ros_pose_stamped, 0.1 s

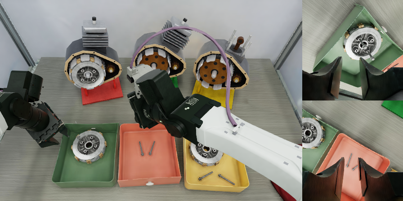R 347 31 183, 60 45 -65, 57 -82 -5, 23. L 303 280 129, 35 4 -94, 67 -71 22, 31. Camera 4 0 709, 60 1 -80, 2 -100 0
right_pose: {position: {x: 0.3472, y: 0.0309, z: 0.1825}, orientation: {x: -0.871, y: -0.262, z: -0.390, w: 0.144}}
right_gripper: {position: 0.0230}
left_pose: {position: {x: 0.3027, y: 0.2805, z: 0.1286}, orientation: {x: 0.909, y: 0.377, z: 0.172, w: 0.049}}
left_gripper: {position: 0.0312}

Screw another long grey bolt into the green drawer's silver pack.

right_pose: {position: {x: 0.3486, y: 0.0301, z: 0.1819}, orientation: {x: -0.871, y: -0.263, z: -0.390, w: 0.141}}
right_gripper: {position: 0.0229}
left_pose: {position: {x: 0.3082, y: 0.2703, z: 0.1230}, orientation: {x: 0.865, y: 0.486, z: 0.128, w: -0.003}}
left_gripper: {position: 0.0320}
